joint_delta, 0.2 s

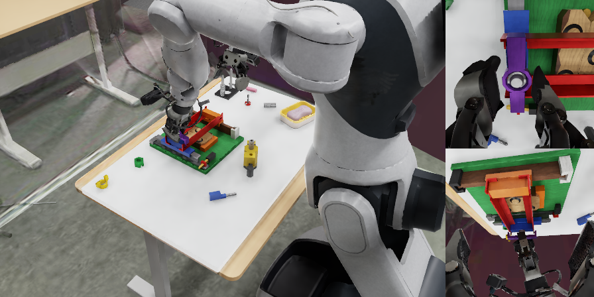R joints 33 -100 -101 -88 -164 29 27, 436 -152 165, 5 37 -93, -99 15 1, 108. L joints -13 -89 57 -74 -77 28 -8, 471 80 95, 26 -1 -96, -3 -100 0, 30. Camera -219 846 883, 43 -64 -64, -83 -56 0

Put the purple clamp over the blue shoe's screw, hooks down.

R500500500500500500500501 L504499501504501499501470
